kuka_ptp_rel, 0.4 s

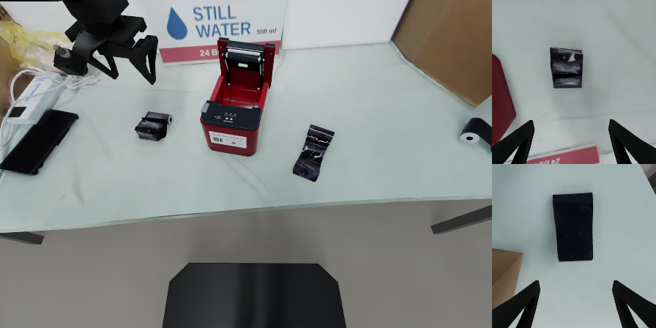R joints -101 69 116 -74 96 -44 -69, 528 -483 102, 1 0 -100, -76 65 0, 75. L joints 103 -45 -113 101 -70 -40 70, 567 242 134, 1 -1 -100, 20 98 -1, 75. Torso joints 140. Base. Camera 216 24 408, 50 1 -87, 0 -100 0

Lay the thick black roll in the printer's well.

R: PTP_REL {A1 0.58, A2 0.11, A3 -0.14, A4 0.39, A5 0.67, A6 -0.32, A7 0.66}
R: GRIP(76.1)
L: PTP_REL {A1 0.06, A2 0.00, A3 0.03, A4 0.05, A5 0.05, A6 0.00, A7 0.00}
L: GRIP(75.7)
